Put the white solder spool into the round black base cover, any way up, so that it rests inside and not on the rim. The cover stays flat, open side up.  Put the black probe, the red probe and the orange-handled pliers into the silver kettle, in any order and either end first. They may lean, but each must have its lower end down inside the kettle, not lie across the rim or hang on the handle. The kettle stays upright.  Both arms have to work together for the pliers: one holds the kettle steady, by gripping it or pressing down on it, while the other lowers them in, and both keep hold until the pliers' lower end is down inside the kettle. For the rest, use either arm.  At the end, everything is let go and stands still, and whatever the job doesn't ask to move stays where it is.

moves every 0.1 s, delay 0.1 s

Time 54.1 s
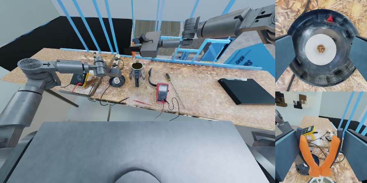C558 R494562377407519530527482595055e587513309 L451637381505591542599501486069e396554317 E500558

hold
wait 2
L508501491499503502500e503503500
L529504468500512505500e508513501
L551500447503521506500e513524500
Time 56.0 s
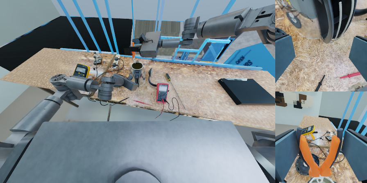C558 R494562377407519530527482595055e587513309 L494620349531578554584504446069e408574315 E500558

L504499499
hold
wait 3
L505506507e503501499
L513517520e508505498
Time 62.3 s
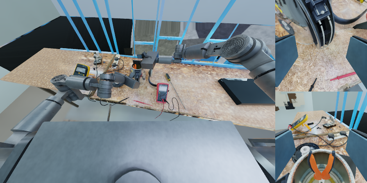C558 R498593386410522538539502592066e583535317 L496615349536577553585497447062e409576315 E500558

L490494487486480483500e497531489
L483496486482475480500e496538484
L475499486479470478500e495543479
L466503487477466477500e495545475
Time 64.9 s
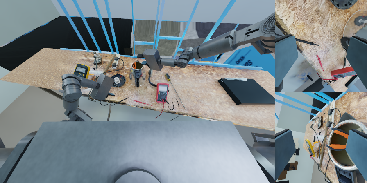C558 R508591381429536561545589499066e592517312 L459624334538586535547450573062e405614290 E500558

R509508465466518514500e510481490
R506506467472514511500e508485491
R504504473479511508500e506488493
R502503484488506504500e503493496
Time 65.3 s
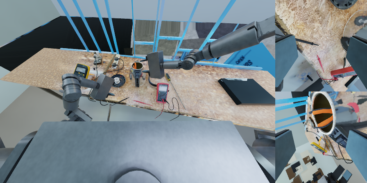C558 R512595367436552557520582447066e595509308 L459624334538586535547450573062e405614290 E500558

R500501494496502502500e501497498
hold
hold
hold
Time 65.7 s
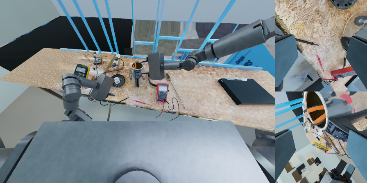C558 R512595364436553555514579440066e596509307 L459624334538586535547450573062e405614290 E500558

hold
R502518491492503501500e500507504
R506562464472512505500e497524515
R511602430452522507500e494544524
R514612405444527505500e493555525
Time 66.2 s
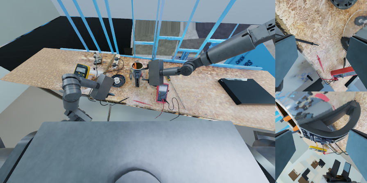C558 R513606358438561550506567426066e595512310 L459624334538586535547450573062e405614290 E500558

R515595400448526502500e493554520
R510555430467517500500e495535511
R504521470487506499500e498515504
R501504495
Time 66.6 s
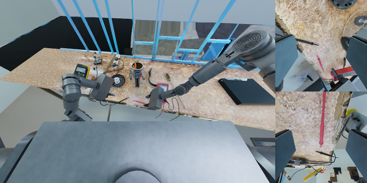C558 R519646320448584516472501404066e593533318 L459624334538586535547450573062e405614290 E500558

hold
hold
hold
hold
R497505501500501501461
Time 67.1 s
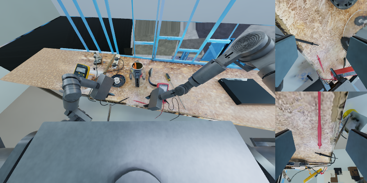C558 R519646319448584515471500404066e593534318 L459624334538586535547450573062e405614290 E500558

R495510503500502501461
R495511502500502500477
R497511501500501500494
R499512500
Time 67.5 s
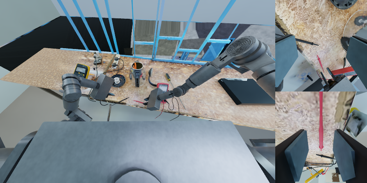C558 R517649320448584517469500405031e591537319 L459624334538586535547450573062e405614290 E500558

R500509499
R500506499
R500503500
R500502500
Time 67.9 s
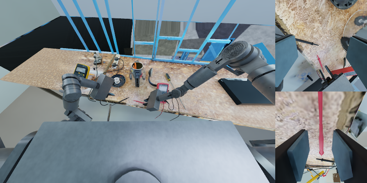C558 R517653321448584517468500405029e591541319 L459624334538586535547450573062e405614290 E500558

R500501500500500500471
R500500500500500500471
R500500500500500500486
R500500500500500500493
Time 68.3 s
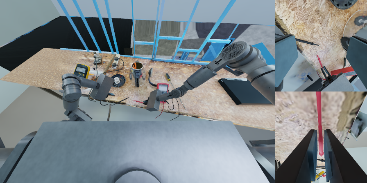C558 R517653321448584517468500405007e591541319 L459624334538586535547450573062e405614290 E500558

R500500500500500500493
R500500500500500500493
R500494500
R500488500
R500486500
R500485500
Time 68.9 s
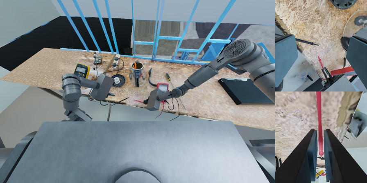C558 R517651321448584517469500405007e591538319 L459624334538586535547450573062e405614290 E500558

R500486501
R500486501
R500488500
R500493500
